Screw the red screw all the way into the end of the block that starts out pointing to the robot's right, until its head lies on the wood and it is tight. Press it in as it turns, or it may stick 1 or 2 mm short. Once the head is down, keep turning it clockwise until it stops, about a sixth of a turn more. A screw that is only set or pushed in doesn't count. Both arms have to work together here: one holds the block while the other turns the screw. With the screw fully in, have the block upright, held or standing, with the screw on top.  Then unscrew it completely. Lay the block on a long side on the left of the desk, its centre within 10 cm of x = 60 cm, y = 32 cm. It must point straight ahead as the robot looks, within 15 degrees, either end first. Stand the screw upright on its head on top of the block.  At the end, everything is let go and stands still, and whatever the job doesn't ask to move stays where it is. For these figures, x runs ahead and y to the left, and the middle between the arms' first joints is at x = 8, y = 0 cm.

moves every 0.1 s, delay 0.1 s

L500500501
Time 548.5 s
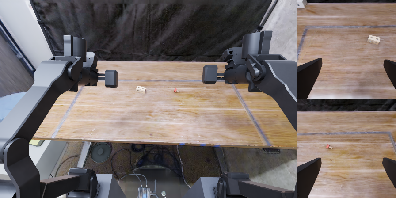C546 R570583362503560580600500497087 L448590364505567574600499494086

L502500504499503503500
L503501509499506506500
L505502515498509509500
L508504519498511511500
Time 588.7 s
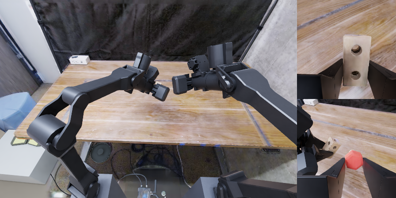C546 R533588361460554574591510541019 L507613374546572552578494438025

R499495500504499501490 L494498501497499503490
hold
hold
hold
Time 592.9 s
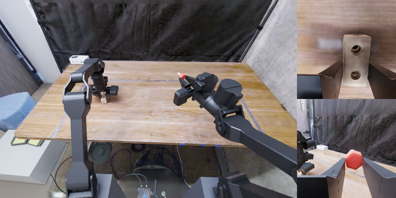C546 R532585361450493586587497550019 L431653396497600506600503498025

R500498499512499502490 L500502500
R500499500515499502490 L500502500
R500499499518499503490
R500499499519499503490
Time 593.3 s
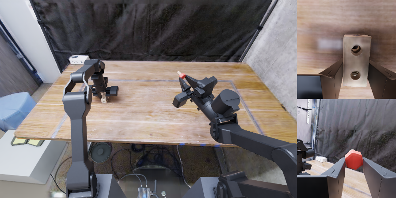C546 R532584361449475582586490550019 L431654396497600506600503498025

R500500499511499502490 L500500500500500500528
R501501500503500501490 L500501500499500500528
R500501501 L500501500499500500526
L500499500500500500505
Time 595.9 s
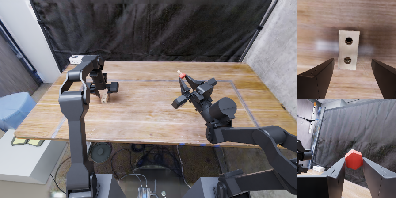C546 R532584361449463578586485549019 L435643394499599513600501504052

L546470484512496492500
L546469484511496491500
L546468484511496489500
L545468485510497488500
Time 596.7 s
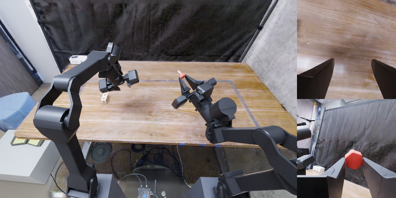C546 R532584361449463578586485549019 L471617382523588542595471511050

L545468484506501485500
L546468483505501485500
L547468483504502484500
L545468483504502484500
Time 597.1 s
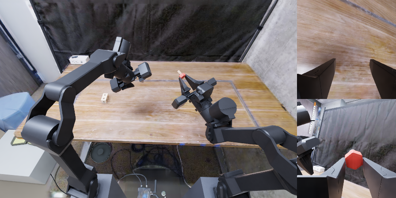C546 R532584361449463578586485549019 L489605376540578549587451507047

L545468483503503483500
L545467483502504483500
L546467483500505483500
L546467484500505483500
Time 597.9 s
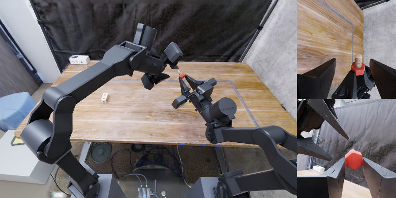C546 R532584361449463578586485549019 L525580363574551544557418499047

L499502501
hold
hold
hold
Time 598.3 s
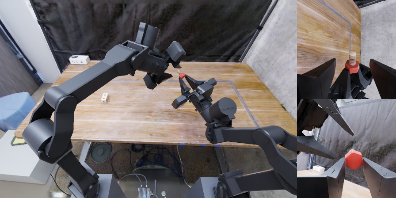C546 R532584361449463578586485549019 L526579363574551544557417500047

hold
L502501501500500500480
L503503503500500500480
L504503503501500500494
L504503502501500500508
L504503502
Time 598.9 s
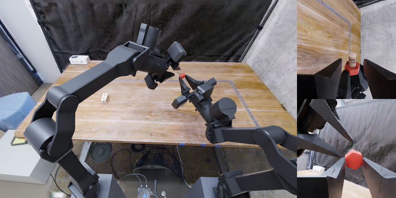C546 R532584361449463578586485549019 L527580364574550544556417499029

L504503502
L503502502
L503503502
L504503502
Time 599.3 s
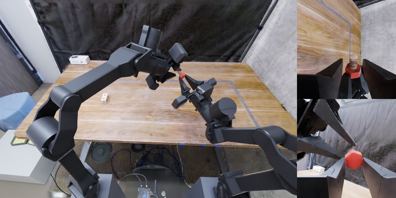C546 R532584361449463578586485549019 L529581365574550544556417499028

L504504502
L503503502
L503503502
L503502502
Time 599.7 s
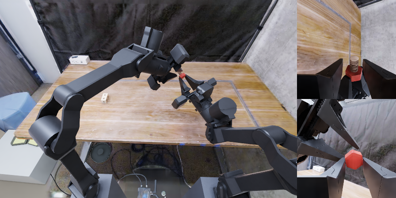C546 R532584361449463578586485549019 L530582365574550544557418498028

L503501502
L502501501500500501472
L501500501500500501472
L500499501500500500487
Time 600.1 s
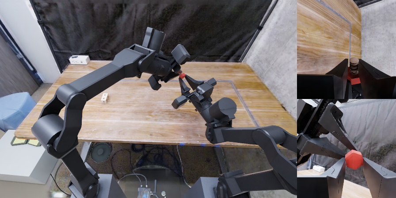C546 R532584361449463578586485549019 L531583366574550544557418499011

L500501500500500500491
L500501500500500500491
L501500500500500500491
hold
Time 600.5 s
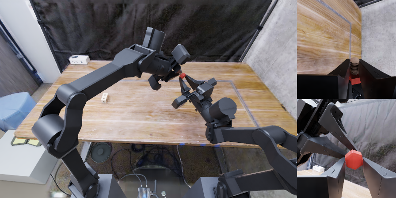C546 R532584361449463578586485549019 L531583366574551544557418499009

hold
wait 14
R500500499501500500534
R500501500500499499534
R501501500500500499529
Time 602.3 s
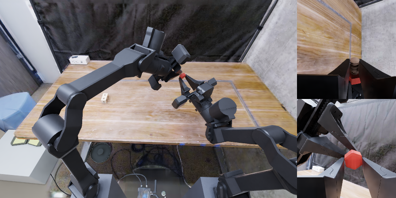C546 R532584361449463578586485549033 L531583366574551544557418499009

R500500500500500500508
hold
hold
hold
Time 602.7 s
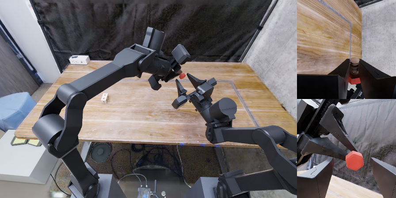C546 R532584361449463578586485549052 L531583366574551544557418499009

hold
R502496497 L497496503
R503493495 L494493508
R506488491 L491488514
R507484489 L490484516
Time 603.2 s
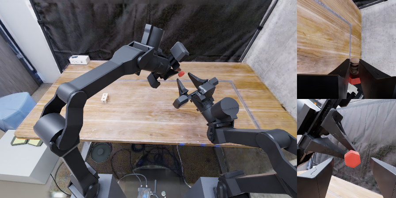C546 R533582360449463578586485549052 L530581368574551545557418499009

R505490493 L494491510
R502496498 L498497503
R500499500
hold
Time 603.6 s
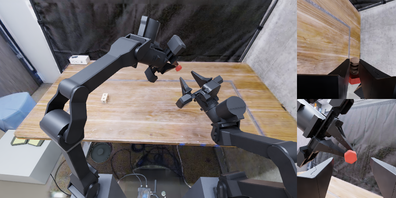C546 R535578358449463578586484549052 L527578372574551544557418499009

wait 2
L500502501
L498505506502499501491
L495511513504499502491
L491516520506497503492
L488520526508496504492
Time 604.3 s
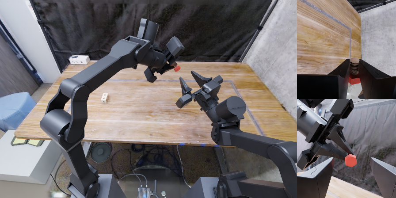C546 R534578358449463578586484549052 L526580375573550547558419496009

L484523530510495505492
L480527532511495506492
L474532534512493507492
L470535535513492508492
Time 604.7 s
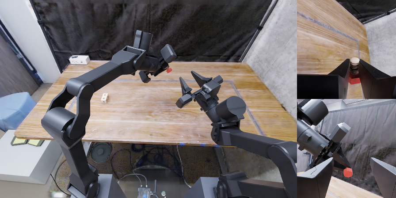C546 R534578358449463578586484549052 L519590387566548558564424489009

L465537534514492509492
L460537531514492510492
L456539527514491512492
L452539522513490513492
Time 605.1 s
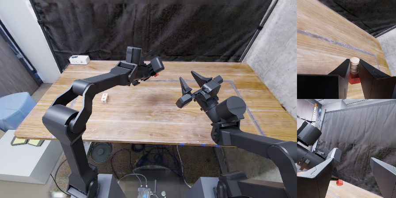C546 R534578358449463578586484549052 L504605399554543573575436483009

L449538517513489513492
L447537511512489513492
L447535505512489514492
L446534499510489515492
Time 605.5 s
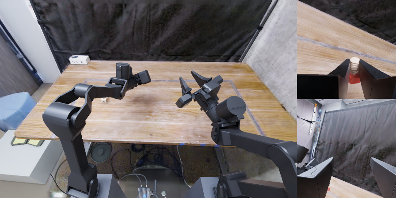C546 R534578358449463577586484549052 L484620405535537586587454484009

L447531494509489515492
L449527489508489514492
L452524485507489514492
L454519483506490513492
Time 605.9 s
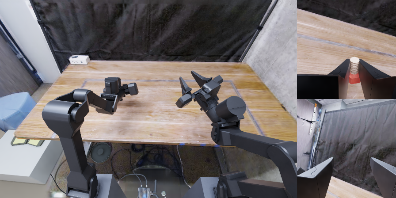C546 R534578358449463577586484549052 L463632402515531594596474493009

L459515481505491513492
L464513480504491511492
L470510480504492510492
L474509482503493508492
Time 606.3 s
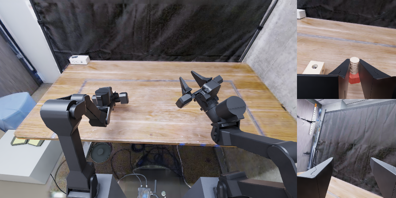C546 R534578358449463577586484549052 L447637394499525597600491503009

L480506485502494507492
L486504489501496505492
L491502493500498503492
L496501497
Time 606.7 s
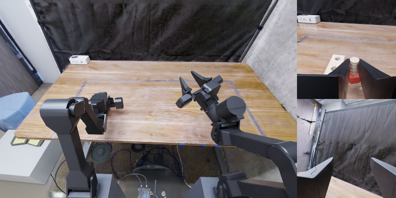C546 R534578358449463577586484549052 L440639389490522597600500510009

hold
hold
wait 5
L497500505
L493501509
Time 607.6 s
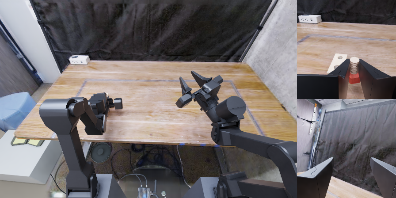C546 R534578358449463577586484549052 L439639389490522597599500510009

L492502511
L493501511
L493501510
L495500507
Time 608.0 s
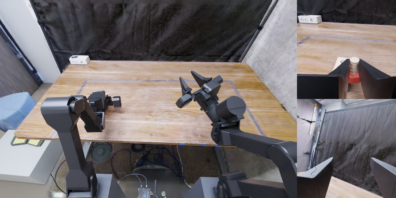C546 R534578358449463577586484549052 L436640393490522597599500510009

L496502505
L496501506
L495501507
L495501506
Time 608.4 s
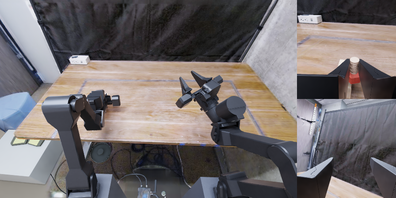C546 R534578358449463577586484549052 L434641395490522597599500510009

L496501506
L497501505
L497500505
L497501504
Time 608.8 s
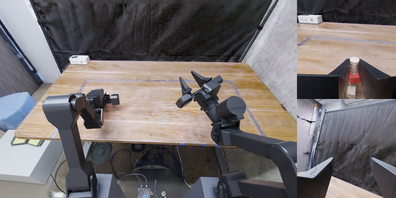C546 R534578358449463577586484549052 L433641397490522597599500510009

L497501504
L497500504
L497500504
L497500503
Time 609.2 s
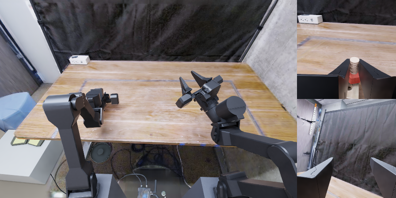C546 R534578358449463577586484549052 L432641399490522597599500510009

L498502502
L499504501
L501504501
L501503501
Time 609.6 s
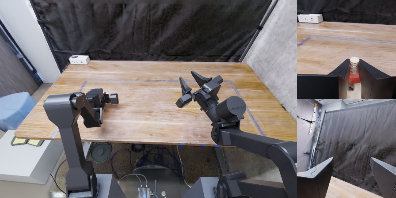C546 R534578358449463577586484549052 L431642399490523597599500510009

L500504501
L499503500
L499503500
L500503499
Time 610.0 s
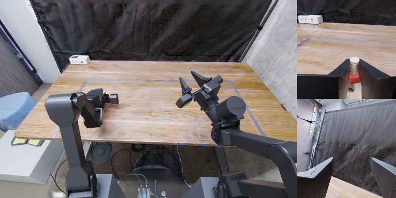C546 R534578358449463577586484549052 L431642400490521597599500510009

L500504499500500501522
L500502500500500501522
L499503499499500500519
hold
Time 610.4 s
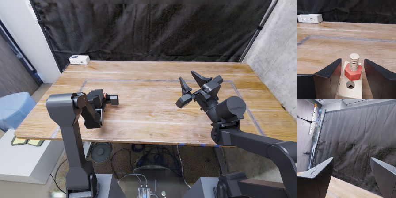C546 R534578358449463578586484549052 L431644399490522597600500510031

hold
hold
hold
hold
